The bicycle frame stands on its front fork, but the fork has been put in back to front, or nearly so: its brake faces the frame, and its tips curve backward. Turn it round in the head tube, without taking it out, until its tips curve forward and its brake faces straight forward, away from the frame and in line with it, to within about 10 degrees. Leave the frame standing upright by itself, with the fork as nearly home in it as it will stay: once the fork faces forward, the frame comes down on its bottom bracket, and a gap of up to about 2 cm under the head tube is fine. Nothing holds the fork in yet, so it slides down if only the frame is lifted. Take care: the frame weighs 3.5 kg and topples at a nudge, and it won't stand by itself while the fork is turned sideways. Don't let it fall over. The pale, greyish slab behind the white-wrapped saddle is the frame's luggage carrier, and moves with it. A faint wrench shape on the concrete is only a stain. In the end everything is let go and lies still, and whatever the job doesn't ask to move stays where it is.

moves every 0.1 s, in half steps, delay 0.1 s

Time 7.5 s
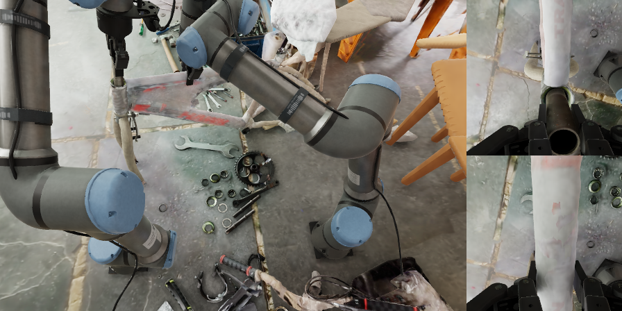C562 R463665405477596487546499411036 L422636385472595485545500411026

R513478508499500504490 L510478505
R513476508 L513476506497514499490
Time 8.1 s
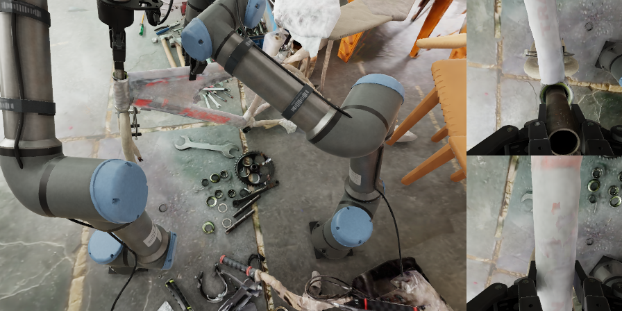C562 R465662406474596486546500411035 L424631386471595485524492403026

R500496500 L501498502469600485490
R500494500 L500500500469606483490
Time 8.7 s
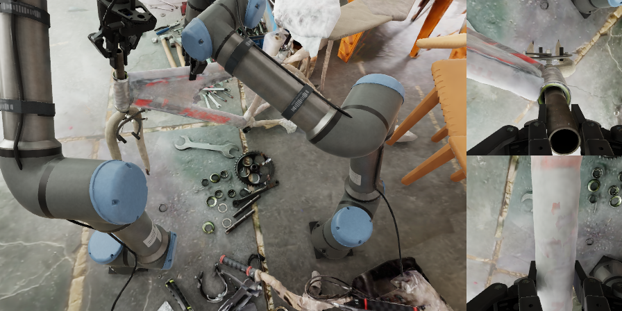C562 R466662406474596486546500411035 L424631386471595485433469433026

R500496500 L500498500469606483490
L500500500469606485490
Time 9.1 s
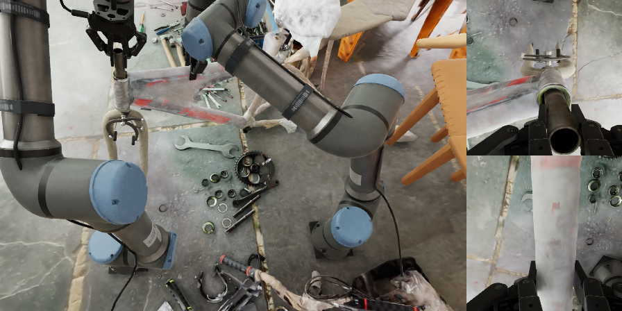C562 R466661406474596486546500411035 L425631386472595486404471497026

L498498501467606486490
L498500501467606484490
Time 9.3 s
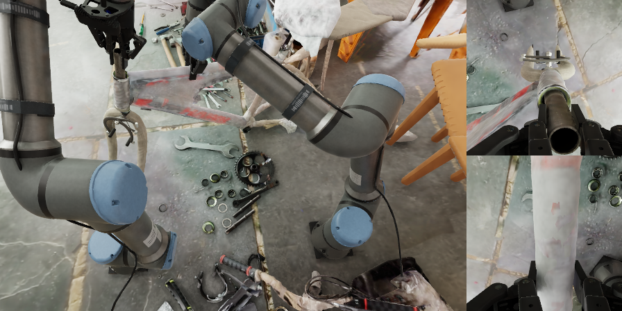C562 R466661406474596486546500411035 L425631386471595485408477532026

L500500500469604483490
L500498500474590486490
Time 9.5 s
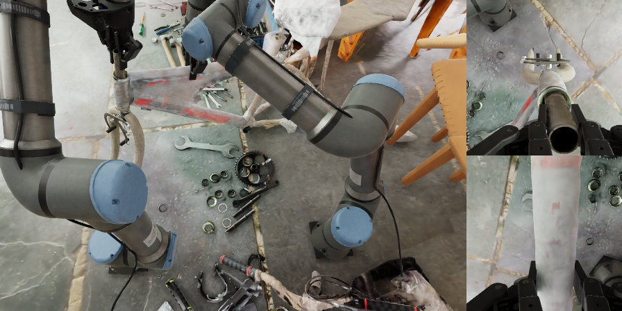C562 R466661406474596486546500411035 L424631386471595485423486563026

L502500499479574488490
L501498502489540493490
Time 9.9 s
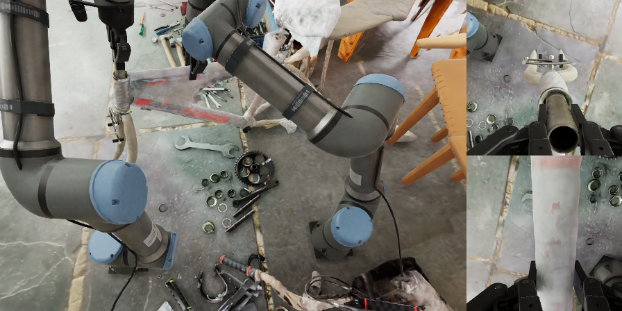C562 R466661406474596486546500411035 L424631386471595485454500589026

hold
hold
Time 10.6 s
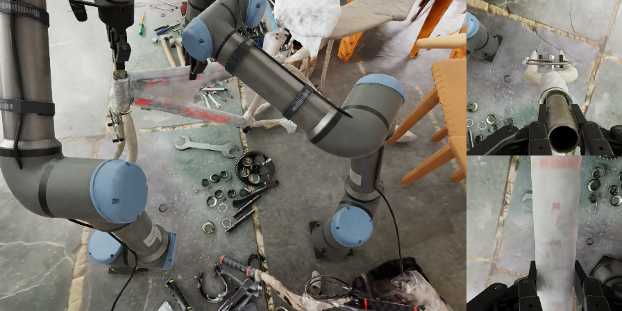C562 R466661406474596487546500411035 L424631385471595485454500589026

R487520492 L490520495
R487522492 L487522494
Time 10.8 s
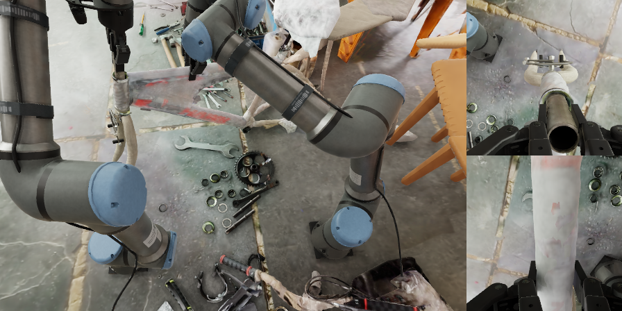C562 R465662406474596487545500411035 L423633385471595485454500589026

R485524493501500496490 L487522494501500497490
R487522492 L489518493
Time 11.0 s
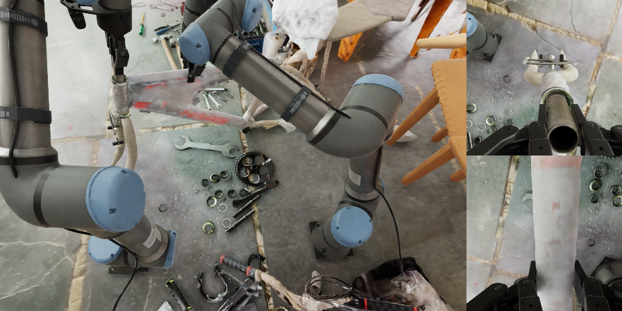C562 R464664406475596487545500411035 L422635385472595485454500589026

R489520493 L490518495503500497490
R492516494 L492514496
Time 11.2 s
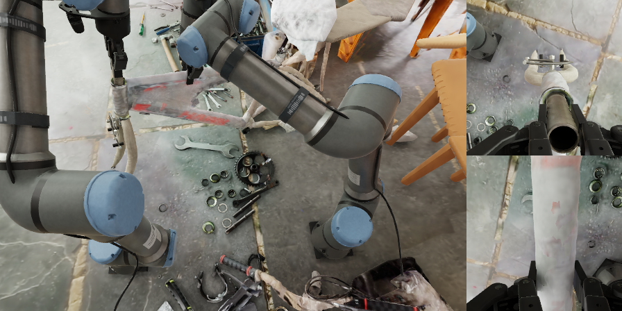C562 R463666405476596488545500411035 L421637384473595486454500589026

R492514494501500497490 L494512496
R494512496 L497508497
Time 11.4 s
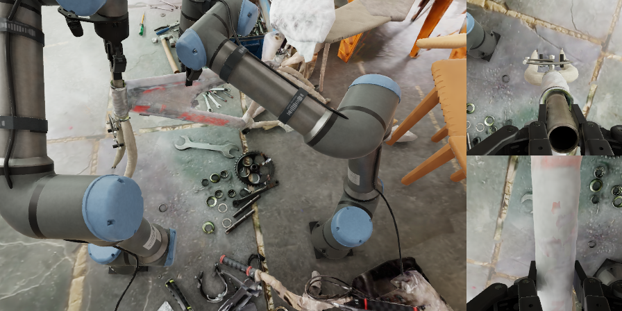C562 R462667405477596488545500411035 L420638384473595486454500589026

R494512496 L497506497
R497508497
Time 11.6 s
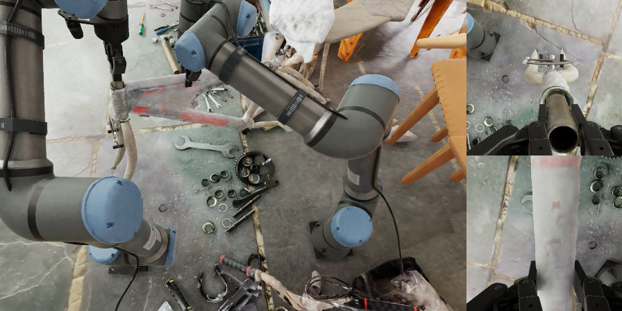C562 R462667404477597488545500411035 L420639383473595486454500589026

R497506499
hold
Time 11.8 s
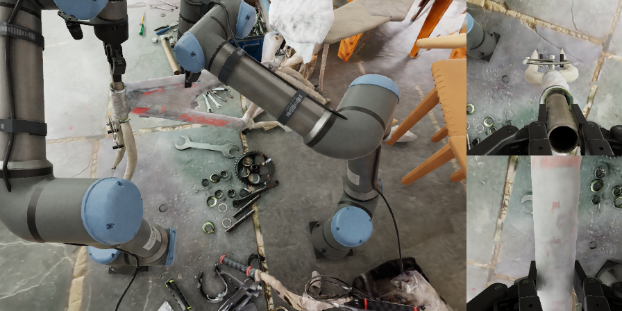C562 R461668404477597488545500411035 L420639383473595486454500589026

hold
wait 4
R499504498499498498525 L500498500502500499527
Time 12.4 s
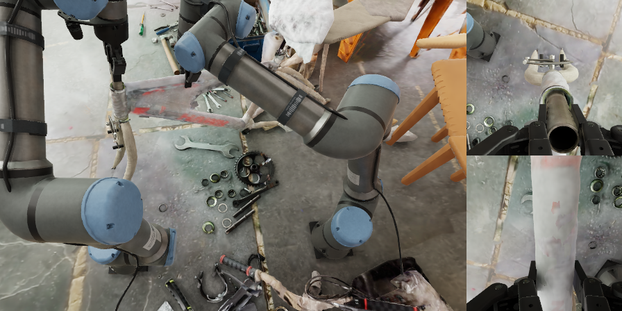C562 R461668404477597488545500411035 L420639383473595486454500589026

R499504498499498498525 L500498500502500499527
R499504498499500498525 L501500502502500499527
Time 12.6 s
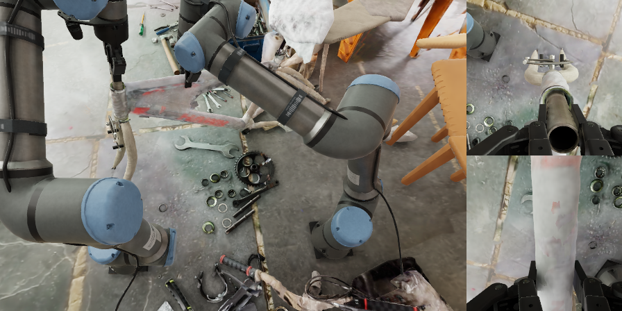C562 R461668404477597488545500411039 L420639383474596487454500589029

R500508500499500498518 L500500500500500500520
R500508500499500498506 L500500500500500500507
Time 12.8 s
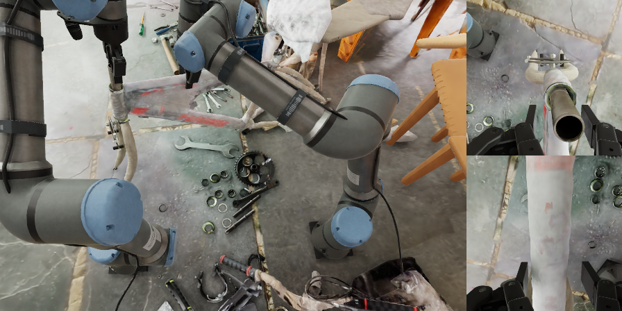C562 R461667404477597488545500411058 L420639383474596487454499589049

R501506502
hold
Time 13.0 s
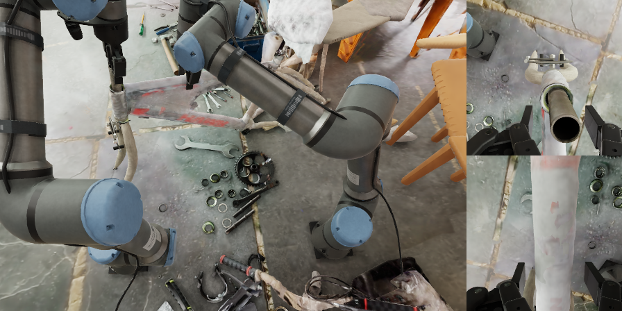C562 R461668404477597488546500411061 L420639383474596487454499589053

hold
hold
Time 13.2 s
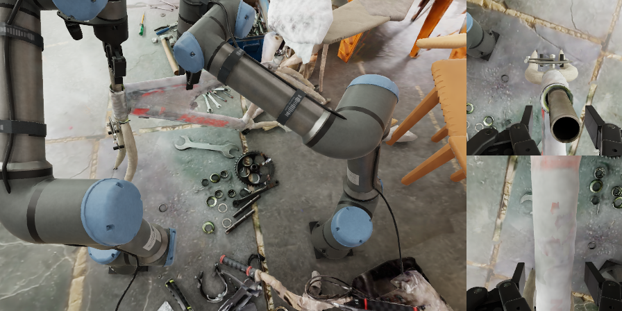C562 R461668404478597488546499411061 L420639383474596487454499589053

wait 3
R507474502500500500526 L503484503500500500536
R513450506500500500526 L508468506500500500535
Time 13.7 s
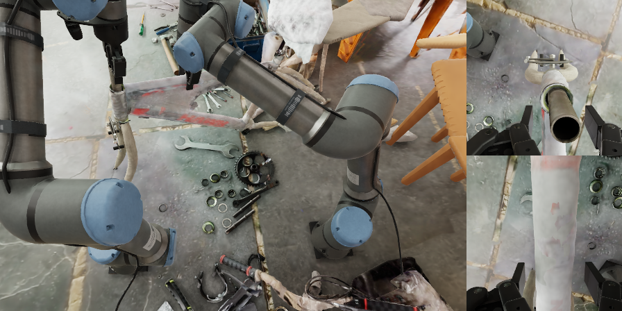C562 R461668404478597488546499411062 L420639383474596487454499589053

R519416510501500502524 L515446507500500500535
R522404514501500502512 L520438508500500500522
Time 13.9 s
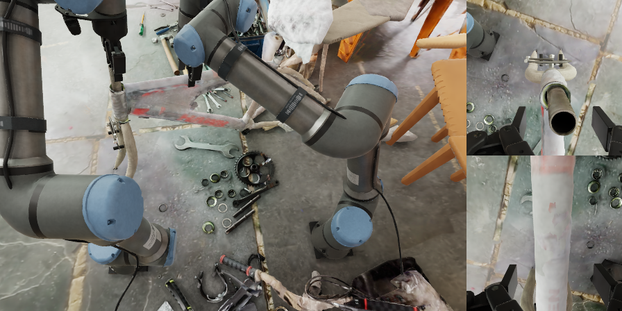C562 R463663405478597488546499411081 L421635384474596487454499589072

R521402512 L519436510500500500509
R519412510 L516444509
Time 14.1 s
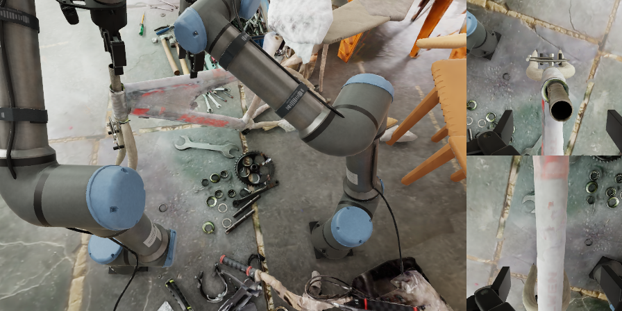C562 R465654406478597488546500411087 L422629384474596487454499589088

R510450505 L510468505
R503478503 L505488502
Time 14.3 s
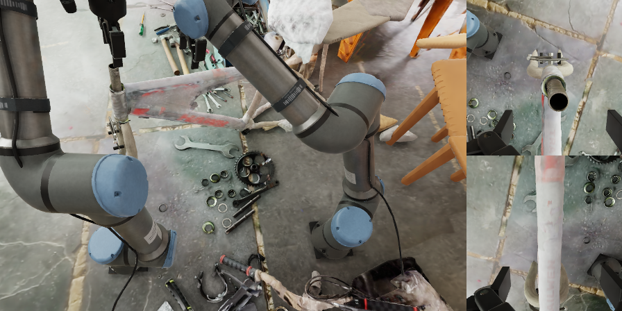C562 R466647407478597488546500411087 L424624385474596487454499589088

hold
R499496498
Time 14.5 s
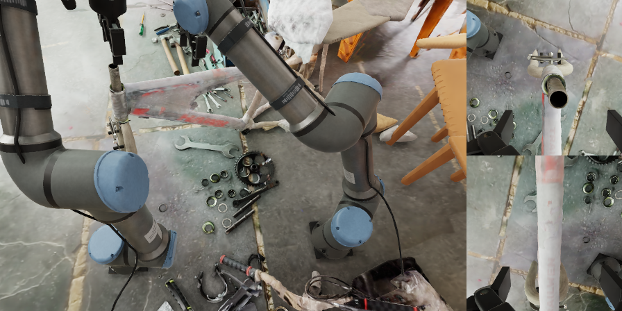C562 R467646407478597488546499411087 L424623385474596487454499589088

hold
hold
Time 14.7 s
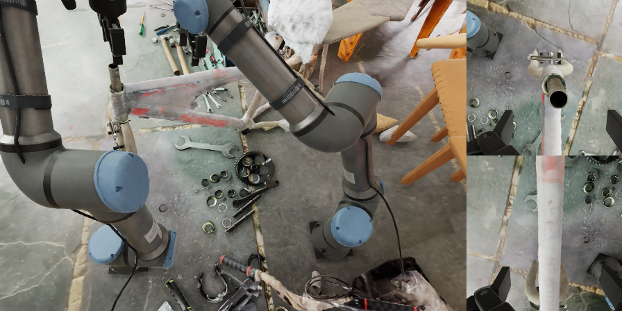C562 R467646407478597488546499411087 L424623385474596487454499589088

R499496498
hold
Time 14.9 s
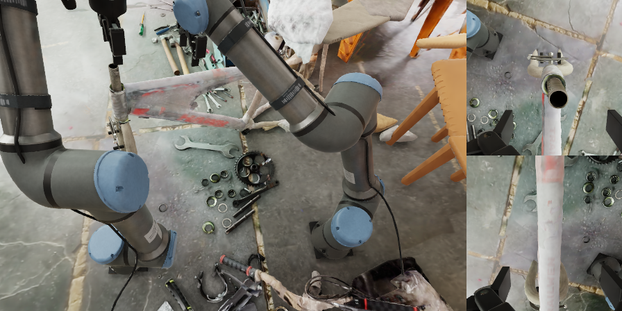C562 R467646407478597488546499411087 L424624385474596487454499589088

hold
hold
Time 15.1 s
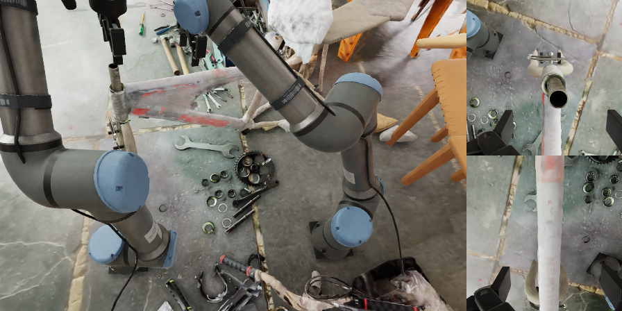C562 R467646407477597488546499411087 L424624385474596487454499589088

hold
hold
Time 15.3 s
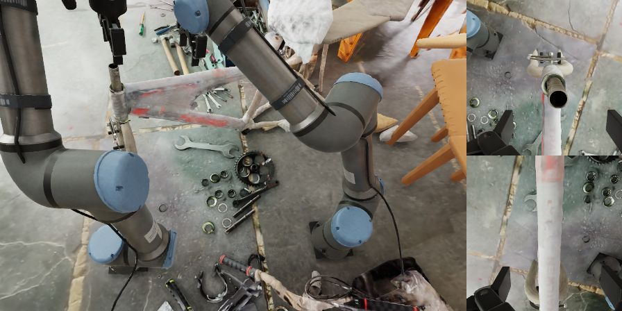C562 R467645407477597488546500411087 L424624385474596487454499589088

hold
hold
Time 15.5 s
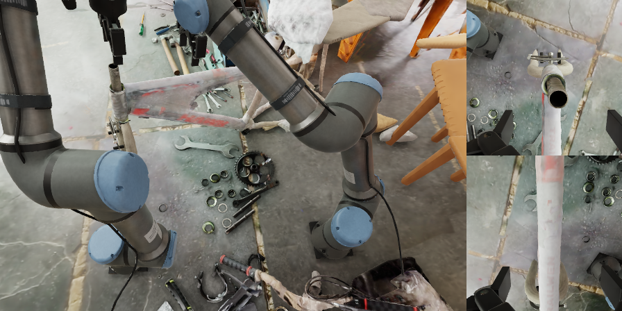C562 R467645407477597488546500411087 L424624385474596487454499589088

hold
hold
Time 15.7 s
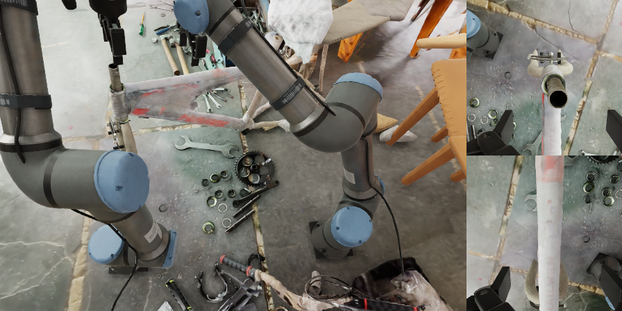C562 R467645407477597488546500411087 L424624385474596487454499589088

hold
hold
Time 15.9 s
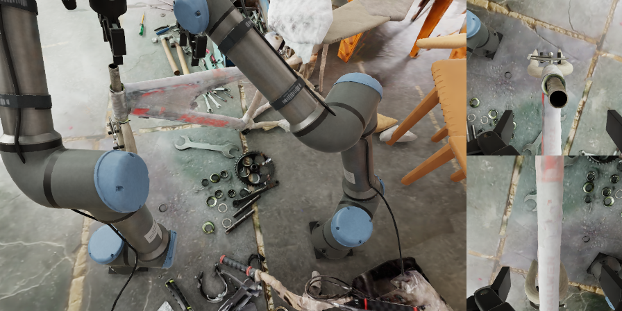C562 R467645407477597488546500411087 L424624385474596487454499589088

done
